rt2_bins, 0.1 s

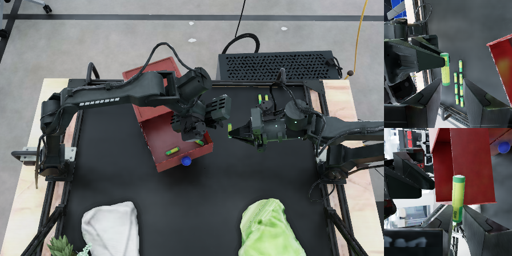R 45 -113 232, 1 97 -26, 1 -26 -97, 9. L 62 -65 261, -8 -67 -74, 8 74 -67, 21. Camera -309 -5 1037, 42 1 -91, 1 -100 -1

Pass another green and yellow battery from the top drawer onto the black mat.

0 129 125 125 122 128 128 255 127 130 128 130 126 124 188
